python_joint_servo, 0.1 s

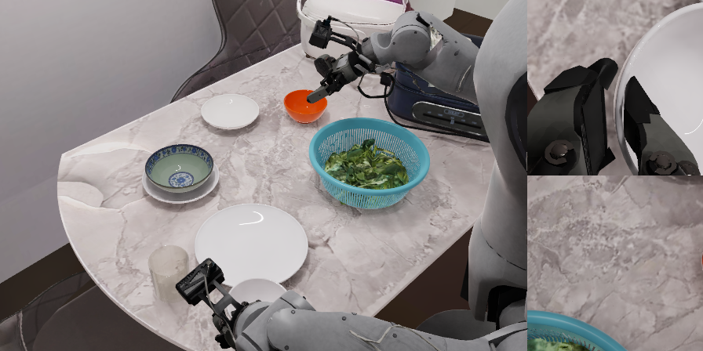R joints -89 -78 93 -126 -76 -3 64, 456 -246 194, 80 12 -59, 15 -99 0, 121. L joints 90 -69 -105 -98 46 -36 -64, 405 311 74, 51 -45 -73, -43 -87 24, 3. Camera 158 802 875, 27 -70 -66, -93 -37 0
right.servo_j([-1.555, -1.362, 1.615, -2.204, -1.319, -0.048, 1.121])
right.gripper.move(0.121)
left.servo_j([1.564, -1.208, -1.832, -1.707, 0.801, -0.624, -1.122])
left.gripper.move(0.003)

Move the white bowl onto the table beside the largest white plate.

left.servo_j([1.569, -1.201, -1.820, -1.663, 0.830, -0.639, -1.071])
left.gripper.move(0.000)
